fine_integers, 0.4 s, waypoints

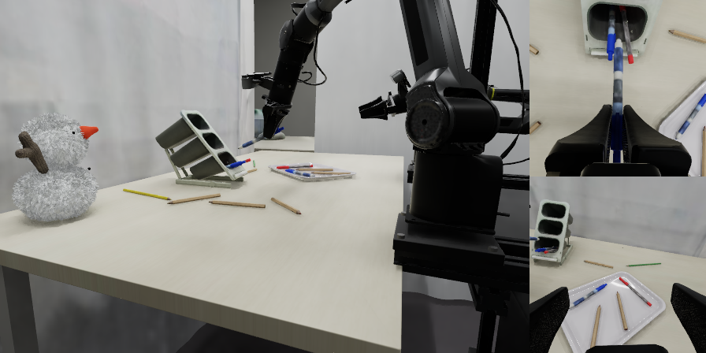R 178 -275 197, 97 13 -22, 16 -98 15, 100. L 365 14 144, 35 -13 -93, 10 -98 18, 11. Camera 43 771 181, 40 -90 -18, -91 -40 0
17834,-27455,19716,24168,3431,19545,9980,36463,1366,14428,29312,1948,5120,1096

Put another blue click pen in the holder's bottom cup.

17836,-27455,19737,24161,3429,19554,9980,37362,374,13877,29619,3173,4446,370
